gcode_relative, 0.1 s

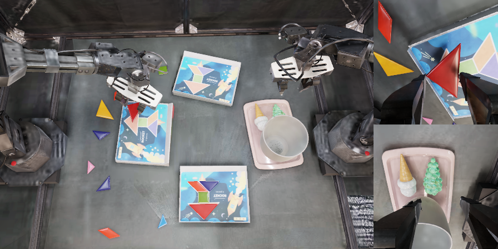R 127 -281 143, -2 -2 -100, 9 -100 2, 45. L 117 169 70, -1 15 -99, -46 -88 -13, 40. Camera -279 25 918, 37 -1 -93, -3 -100 0

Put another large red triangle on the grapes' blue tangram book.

T1 G91 G1 X0.0 Y0.0 Z0.0 A0.0 B0.0 C0.0 S45.4
T2 G91 G1 X-4.0 Y2.0 Z-1.7 A0.3 B-0.4 C1.7 S29.4
